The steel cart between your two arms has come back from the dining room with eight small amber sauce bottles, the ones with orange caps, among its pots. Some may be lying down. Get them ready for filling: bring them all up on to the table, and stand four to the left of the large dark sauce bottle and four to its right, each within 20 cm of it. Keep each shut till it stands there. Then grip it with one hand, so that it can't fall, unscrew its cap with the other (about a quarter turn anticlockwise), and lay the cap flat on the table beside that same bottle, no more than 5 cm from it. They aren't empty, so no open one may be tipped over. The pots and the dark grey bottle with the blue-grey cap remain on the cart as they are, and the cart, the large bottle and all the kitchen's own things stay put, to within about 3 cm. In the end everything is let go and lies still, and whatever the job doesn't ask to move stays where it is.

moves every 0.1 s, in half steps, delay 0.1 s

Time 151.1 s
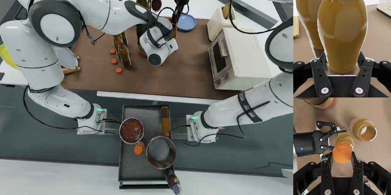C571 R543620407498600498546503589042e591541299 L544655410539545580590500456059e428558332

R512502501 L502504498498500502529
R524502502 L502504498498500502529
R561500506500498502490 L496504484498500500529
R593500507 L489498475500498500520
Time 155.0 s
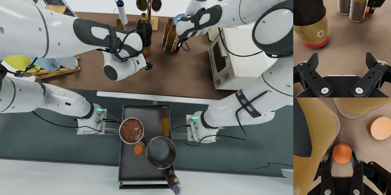C571 R561674409493600500544503590042e595547312 L499652368543561566584500446088e406537282

L504504504
L504500504
R496498502 L504498504
R496498502 L502498502
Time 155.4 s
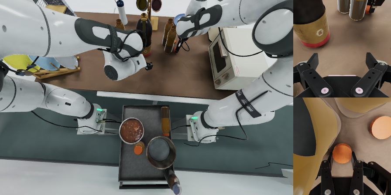C571 R561674408493600499543504590042e595546312 L499652368543562566584500446088e407537283

R496498502
R496498502
R496498502
R496498502
R496498502500500502521
R498498502500500502521
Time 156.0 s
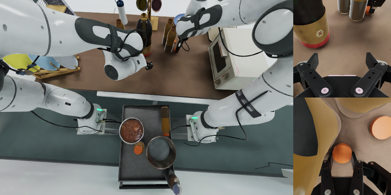C571 R561674408493600499543504590042e595546312 L499652368543562566584500446088e407537284

R498498502500500502521
R498498502500500500513
hold
hold
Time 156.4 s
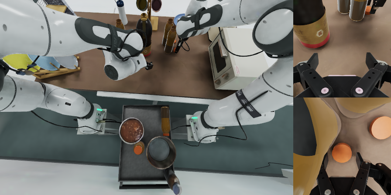C571 R561674409493600499543503590063e595546312 L499652368543562566584500446088e407537284

hold
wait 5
R500486502
R502472502
R507452487
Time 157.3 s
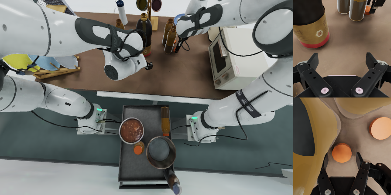C571 R561673409493600499543504590063e595546311 L499652368543562566584500446088e407537284

R511438475
R519432432
R525432393502504500500
R511438348502516500514
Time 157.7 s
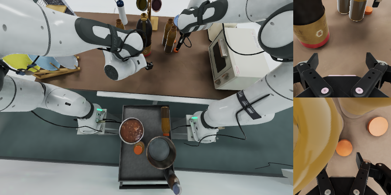C571 R561664405492600498544505590063e595542303 L499652368543562566584500446088e407537284

R496442318502528498514
R460450309504546496513
R435456312503560492500
R415464320505568491500
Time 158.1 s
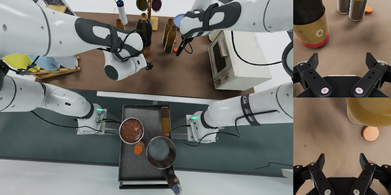C571 R555656381492600498559506581076e594537282 L499652368543562566584500446088e407537284

R408470328505572493500
R411472334505574493500
R415474340504574496500
R422474341506576495500
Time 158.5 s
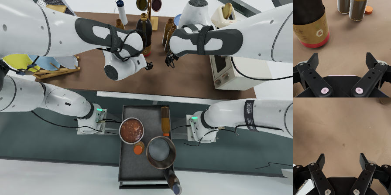C571 R538651355495600499583505555076e592536260 L499652368543562566584500446088e407537284

R424474343506576495500
R428474343506576495500
R432474342508576495500
R436474342508576495500
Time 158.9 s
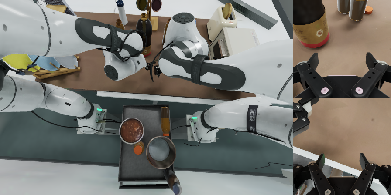C571 R523648330497600498598503521076e594540243 L499652368543562566584500446088e407537284

R438476341508578495500
R442478343510578497500
R442476345510576497500
R442474343510576499500
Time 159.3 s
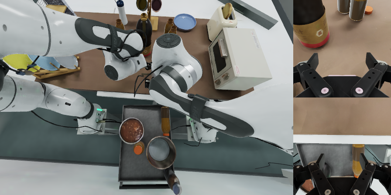C571 R512646303500600498599500484076e598546230 L499652368543562566584500446088e407537284

R440472343508576501500
R442472341508576501500
R444474341508576501500
R447476338508576501500
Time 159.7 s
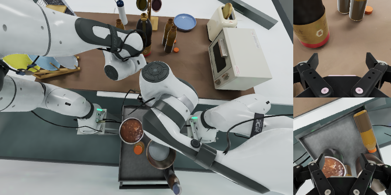C571 R503644276502600497586497449076e603553220 L499652368543562566584500446088e407537284

R447476338508574503500
R447482338508570503500
R446488341508566503500e514570436
R445502355510550503500e500564442
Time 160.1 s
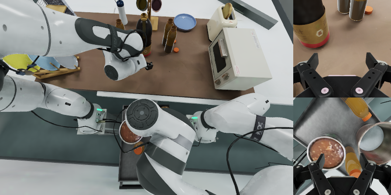C571 R496643248502600495563495423076e606560213 L499652368543562566584500446088e407537284

R442514369511536505500
R449516411511522505500
R454512446511516505500
R462502484509512505500
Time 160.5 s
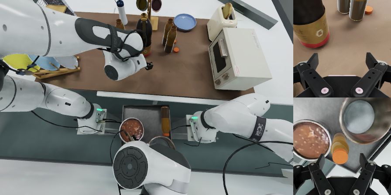C571 R491647228503600497553496416076e606564209 L499652368543562566584500446088e407537284

R468492503507510505500
R473488511507508507500
R479486510507506507500
R481486508507506507500
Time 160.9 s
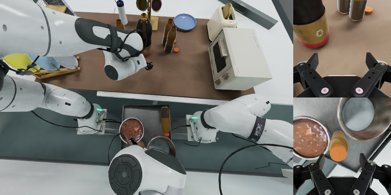C571 R489648227503600497552496415076e605565207 L499652368543562566584500446088e407537284

R482486506507506507500
R483488508507506505500
R487490509507504505500
R491494509504502504500
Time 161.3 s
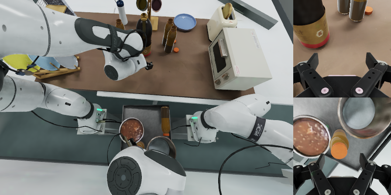C571 R487647227501600499551498414076e604566207 L499652368543561566584500446088e407537283

R497496506
hold
hold
hold
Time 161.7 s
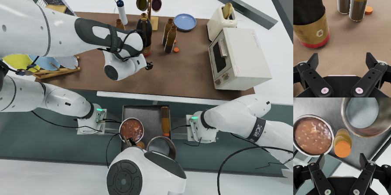C571 R487646228500600501550501413076e605568205 L499652368543561566584500446088e407537283

hold
R504502498
R504502498
R504502498
R504502498
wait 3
R502510498
R502520498
R502542500
R500564500
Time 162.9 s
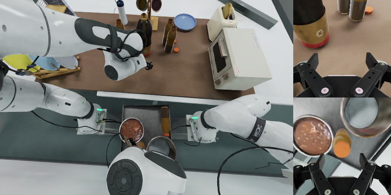C571 R487648228501600500550499413076e604568205 L499652368543561566584500446088e407537283

R498566504
R495558507
R495536509
R495518507
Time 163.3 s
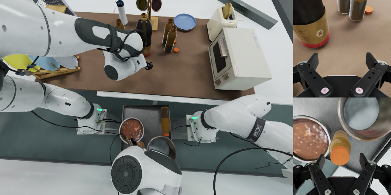C571 R488656228502600499549498413076e603569204 L499652368543561566584500446088e407537283

R494510505
R494506503
R494506503502498504460
R494506505502498504460
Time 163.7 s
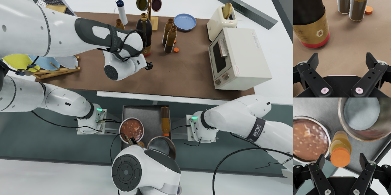C571 R487656228501600499549499413074e603570204 L499652368543561566584500446088e407537283

R496508502502498504460
R498506502500498502460
R500504500500498502460
R502504500500500500460
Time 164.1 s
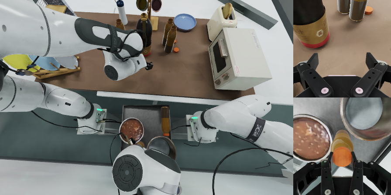C571 R487656228500600500550500413041e603570204 L499652368543561566584500446088e407537283

R502504500500500500460
R502504500500500500460
R502504500
R504504500
R504504500
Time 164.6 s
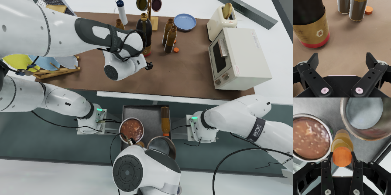C571 R486656228500600500550500413041e603570204 L499652368543561566584500446088e407537283

R504504500
R504490496
R503476490
R504434481
R503390474
R504338476
R502300482
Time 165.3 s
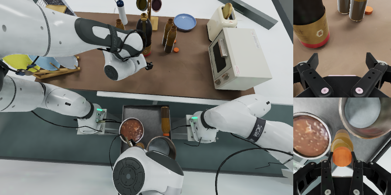C571 R487649226499600499551500414041e605568205 L499652368543561566584500446088e407537283

R501296494
R505304508504504496490
R512344537503506494490
R520376562501508494490
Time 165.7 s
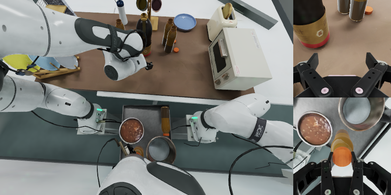C571 R487623225497600500552501415041e608565208 L499652368543561566584500446088e407537283

R533416607501510494490
R544444640501508494490
R557464669499506494490
R567478684499506492490
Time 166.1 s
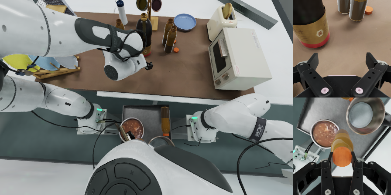C571 R491615241497600500550502413041e608562211 L499652368543561566584500446088e407537283

R569484688499508492490
R567484688499508494490
R561484689500508496490
R562484691502506496490
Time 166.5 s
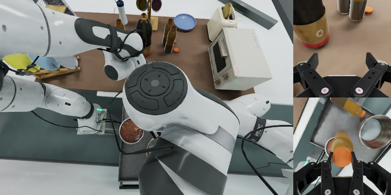C571 R500615268498600499547500412041e607559213 L499652368543561566584500446088e407537283

R562486693502506496490
R562486693502508496490
R562486693500508496490
R562486693500508496490
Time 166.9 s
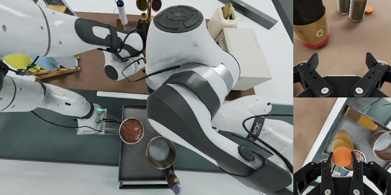C571 R509615295498600500545501411041e602555218 L499652368543561566584500446088e407537283

R562486693499508494490
R562486693499508494490
R562486693497506494490
R562482693497506494490
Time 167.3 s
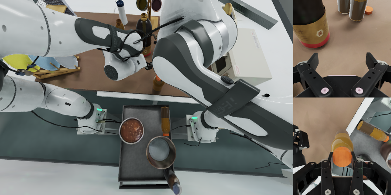C571 R518616321498600501542502409041e594548228 L499652368543561566584500446088e407537283

R560478695498506496490
R558476699498508496490
R559478701498508496490 L514500499
R561478703498506496490 L526500495502500500500
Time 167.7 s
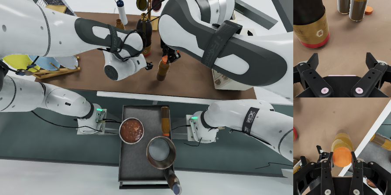C571 R526616347498600501540502408041e589541243 L499652368543561566584500446088e407537283

R561480703496506496490 L561500490506500497500
R563480703496506496490 L593500487512502495500
R556488679496506496490 L627508499514502495500
R550498658496506496490 L650522513514504495500
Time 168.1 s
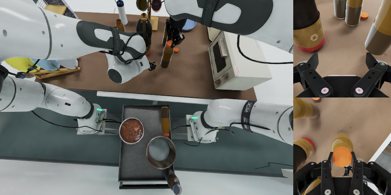C571 R534617372498600501538501408041e587537263 L508648366545555571585500447088e409537285

R540510621498506496490 L654538553510502495500
R533518591500506496490 L650556587508502495500
R529520563502506496490 L628566610502500498500
R529520547501506494490 L611570619500502500500
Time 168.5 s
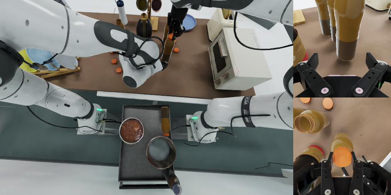C571 R536622385497600499538500408041e589536278 L526646372548544576585500447088e415540298

R530506537503506494490 L592564613e568566652
R529498531503506492490 L579554605496504504500e557564623
R529492529503506492490 L565542584499504506500
R531490527503506492490 L554538561499506506500
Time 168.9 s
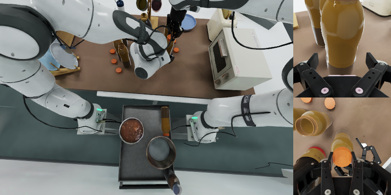C571 R536624386496600499539500408041e590536281 L536650387548544576585498448088e422545315

R529490525503506492490 L540538538499506506500
R529490525503506492490 L527538523497506506500
R525490524501508494490 L518540516497506506500
R516490518500506498490 L513540513497506508500
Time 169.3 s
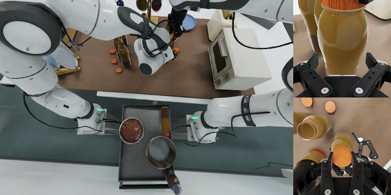C571 R539624388500600500537500407041e590536281 L540649390548543576585498448088e424548319

R507492511 L511540513497506508500
R500496504 L511542513497506508500
L509540511497504506500
R497500494 L507536509496502504500
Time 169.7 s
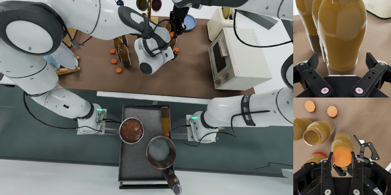C571 R540623390499600500536500407041e590536282 L541651391548544576584500446088e425549320

R497500494 L506526503
R500500496 L504512500
hold
L498490496
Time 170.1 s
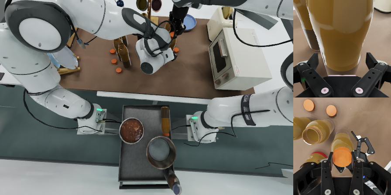C571 R539623390499600499536500407041e590537283 L542656392548546574584500446088e426551323

L496488496
L494490497
L494490499
L494492499
L494492499
L494492499
L492492499
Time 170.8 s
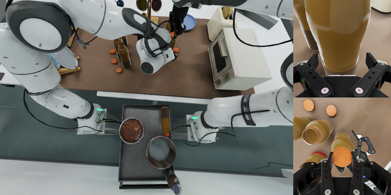C571 R539623390499600499536500407041e590537283 L542655392548546575584500446088e426551323

L492496497
L492500497
L492502497
L494502499
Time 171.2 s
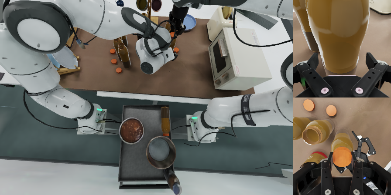C571 R539623390499600499536500407041e590537283 L542654392548545575584500445088e426550323

hold
hold
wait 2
R502504498
R502506498
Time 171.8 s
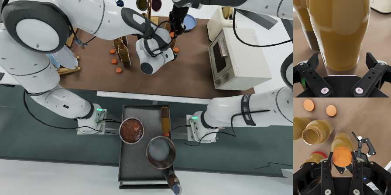C571 R539623390499600499536500407041e590537283 L541655392548546575584500446088e426550322

R502514498
R502520498
R502524498
R500524500
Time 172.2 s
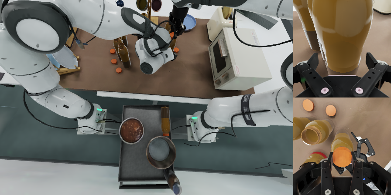C571 R540624389500600499536499407041e590537283 L541655392548546575584500446088e426550322

R498520504
R496516504
R497512506
R497512506
